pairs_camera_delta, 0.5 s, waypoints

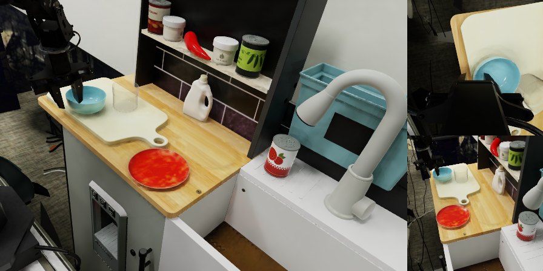R -243 -68 555, -7 74 67, 78 -38 51, 25. Camera 331, 16 -82 -56

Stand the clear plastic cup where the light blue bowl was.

position x=+36 y=-26 z=-18 rotation rx=-3.2 ry=-8.2 rz=-5.3 grip=+2
